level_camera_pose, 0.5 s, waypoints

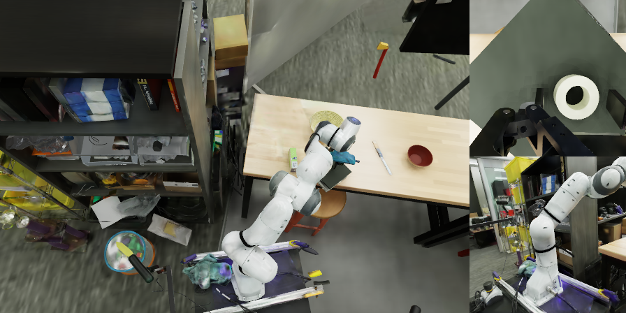R 533 1497 696, -11 96 -25, -98 -7 19, 66. Camera 1564, 1 89 45, 100 -1 0
R633874424489596475402493519066

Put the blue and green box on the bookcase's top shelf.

R630865425493600495401494515066
